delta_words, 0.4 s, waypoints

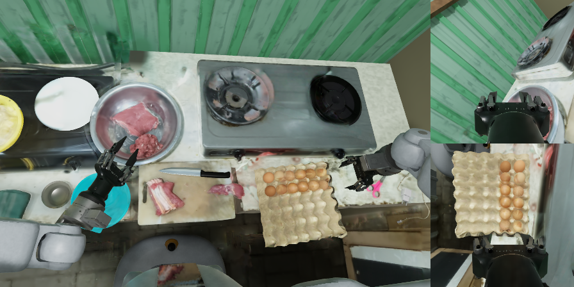R 578 843 205, 0 100 0, -14 0 99, 69. L -120 777 259, 40 20 89, 57 72 -41, 53. Camera 1137, 15 93 33, 99 -16 0

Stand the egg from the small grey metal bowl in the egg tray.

done
